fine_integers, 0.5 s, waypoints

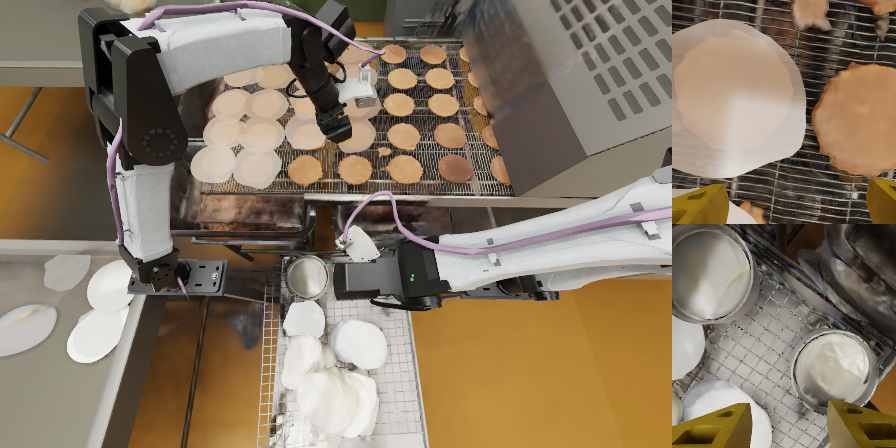R 23 -48 384, 28 23 -93, 65 -76 1, 33. L 349 2 473, 6 -39 -92, -98 -20 2, 60. Camera -78 11 926, 36 1 -93, 1 -100 0
2331,-4756,38430,-27903,-10379,-5245,3267,34903,233,47341,21976,-17938,4267,6023

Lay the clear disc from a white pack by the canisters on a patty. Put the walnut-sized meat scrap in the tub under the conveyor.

-5245,2107,28123,-27237,-11808,-5291,3192,35789,-6968,45181,18866,-20351,4166,5728
